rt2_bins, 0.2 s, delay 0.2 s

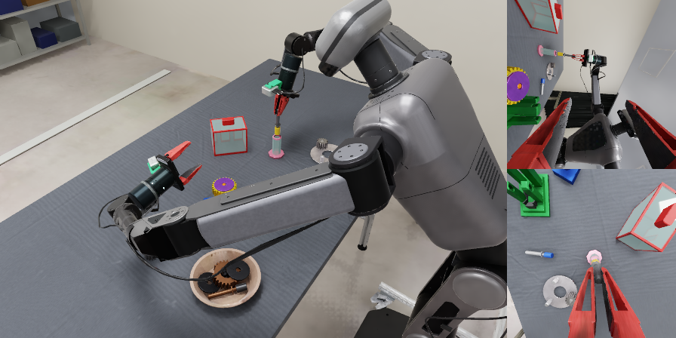R 450 -262 190, 10 34 -94, 96 -27 0, 11. L 484 157 241, -13 -97 20, 18 17 97, 75. Camera -140 808 906, 42 -66 -63, -84 -54 0

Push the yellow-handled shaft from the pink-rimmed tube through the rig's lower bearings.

0 128 128 128 128 128 128 255 120 118 121 141 161 124 40
